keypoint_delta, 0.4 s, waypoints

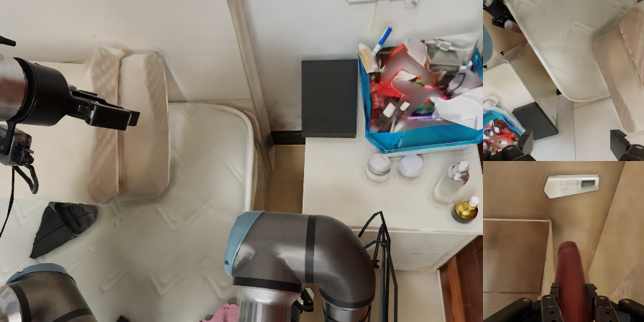R -76 1071 190, 7 69 72, -100 0 9, 34. L -285 446 351, 27 87 41, -86 2 51, 87. Camera 1356, -17 87 47, 98 19 0

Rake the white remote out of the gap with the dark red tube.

R507375507469511490537509487
